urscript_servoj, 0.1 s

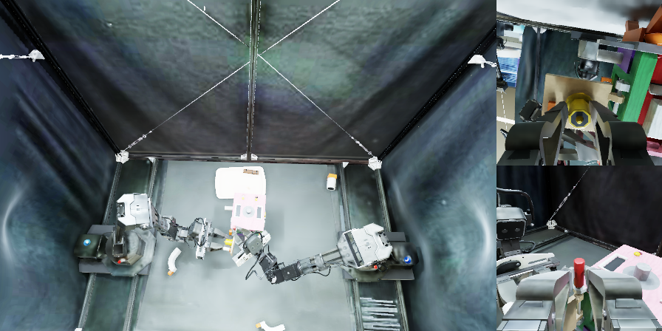R joints 16 19 20 83 -64 -52, 53 43 183, 74 64 -21, 66 -75 2, 11. L joints 15 22 64 23 -87 -10, 19 69 113, -14 -99 1, 98 -14 -16, 21. Camera -212 12 1254, 44 -1 -90, 2 -100 2
servoj([0.2797, 0.3398, 0.3511, 1.4540, -1.1194, -0.9038]) # right
rq_move(212) # right
servoj([0.2624, 0.3799, 1.1107, 0.3989, -1.5243, -0.1741]) # left
rq_move(172) # left

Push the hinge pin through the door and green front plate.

servoj([0.2792, 0.3433, 0.3645, 1.4487, -1.1205, -0.9004]) # right
rq_move(255) # right
rq_move(255) # left
